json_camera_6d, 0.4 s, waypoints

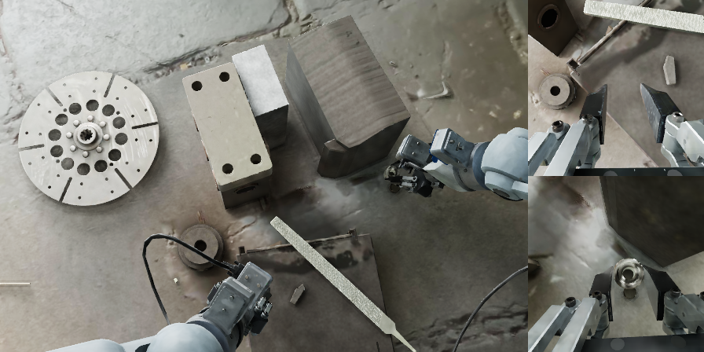R 237 -6 1272, -45 4 89, 40 -89 24, 28. L -9 174 1092, 28 -18 94, 83 53 -15, 31. Camera 1331, 0 -26 -97
{"right": {"position": [0.237, -0.006, 1.272], "rotation": [-0.802, -0.462, -0.380, 0.398, -0.886, 0.238], "gripper": 0.028}, "left": {"position": [-0.009, 0.174, 1.092], "rotation": [0.474, -0.829, -0.297, 0.834, 0.531, -0.151], "gripper": 0.031}}

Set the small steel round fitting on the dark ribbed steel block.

{"right": {"position": [0.237, -0.036, 1.154], "rotation": [-0.795, -0.461, -0.394, 0.396, -0.887, 0.240], "gripper": 0.000}, "left": {"position": [-0.087, 0.155, 1.115], "rotation": [0.475, -0.828, -0.298, 0.834, 0.531, -0.147], "gripper": 0.032}}
